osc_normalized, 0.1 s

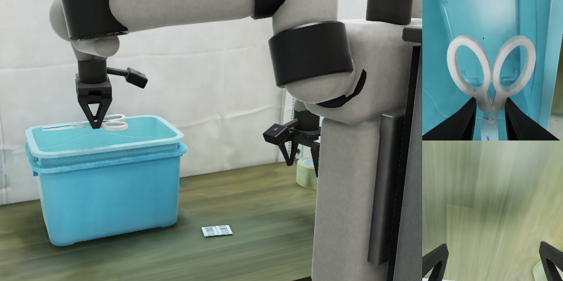R 303 -184 140, -1 0 -100, 100 0 -1, 89. L 532 210 257, 12 -4 -99, -94 33 -13, 29. Camera -472 627 539, 78 -56 -29, -58 -81 0

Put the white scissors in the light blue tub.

[0.000, 0.000, 0.000, 0.000, 0.000, 0.000, -0.98, 0.031, -0.034, 0.002, -0.005, -0.001, 0.033, 1.00]
